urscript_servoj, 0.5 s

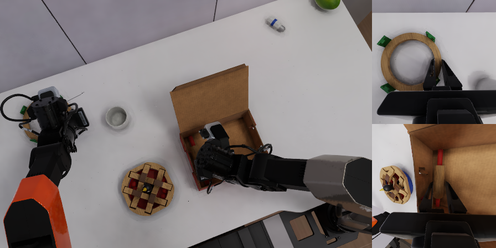R joints 52 110 -60 9 -8 54, 266 -29 26, 40 31 -86, -1 -94 -35, 28. L joints -10 126 -81 1 5 -6, 522 261 16, 65 -2 -76, -2 -100 0, 15. Camera 171 51 843, 24 -9 -97, -36 -93 0
servoj([0.9088, 1.9132, -1.0490, 0.1513, -0.1442, 0.9448]) # right
rq_move(182) # right
servoj([-0.1732, 2.1991, -1.4058, 0.0094, 0.0874, -0.1046]) # left
rq_move(214) # left

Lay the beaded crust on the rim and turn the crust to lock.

rq_move(183) # right
servoj([-0.1592, 1.9869, -1.3689, 0.0998, -0.1754, -0.5461]) # left
rq_move(255) # left
